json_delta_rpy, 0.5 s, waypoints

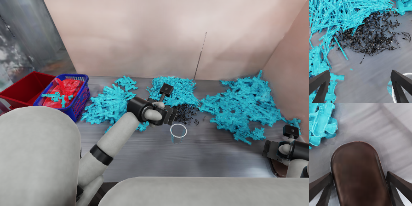R 365 -457 27, 45 -31 -84, -45 -89 8, 73. L 503 20 135, 62 -31 -72, -49 -87 -4, 83. Base. Camera 64 59 642, 69 0 -72, 1 -100 0

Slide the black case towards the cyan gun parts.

{"right": {"position": {"x": 9.1, "y": 19.8, "z": -6.0}, "rotation": {"roll": 1.4, "pitch": -0.6, "yaw": -1.7}, "grip": 0.75}, "left": {"position": {"x": 34.8, "y": 15.7, "z": -58.9}, "rotation": {"roll": 2.0, "pitch": 14.4, "yaw": 15.5}, "grip": 0.74}, "base": {"forward": 0.0, "left": 0.1, "turn_left": 0.4}}
